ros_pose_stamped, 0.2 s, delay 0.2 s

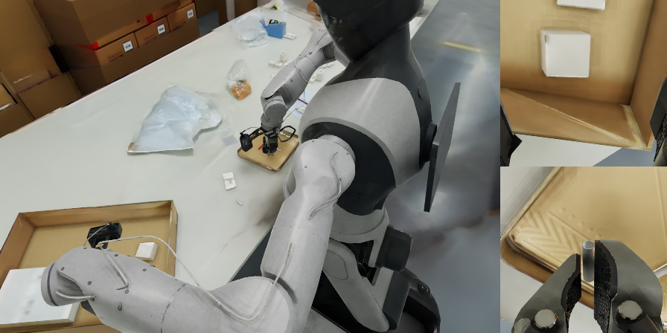R 304 -101 56, 1 0 -100, 71 -70 0, 7. L 311 566 167, 29 -24 -93, -64 -77 0, 79. Camera -95 609 874, 38 -55 -74, -82 -57 0
right_pose: {position: {x: 0.3043, y: -0.1008, z: 0.0560}, orientation: {x: 0.923, y: 0.385, z: 0.003, w: 0.001}}
right_gripper: {position: 0.0066}
left_pose: {position: {x: 0.3107, y: 0.5662, z: 0.1666}, orientation: {x: 0.924, y: -0.333, z: 0.179, w: 0.064}}
left_gripper: {position: 0.0795}

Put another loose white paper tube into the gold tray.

right_pose: {position: {x: 0.3024, y: -0.1154, z: 0.0369}, orientation: {x: 0.923, y: 0.384, z: 0.001, w: 0.001}}
right_gripper: {position: 0.0000}
left_pose: {position: {x: 0.3106, y: 0.5664, z: 0.1664}, orientation: {x: 0.924, y: -0.333, z: 0.179, w: 0.065}}
left_gripper: {position: 0.0796}
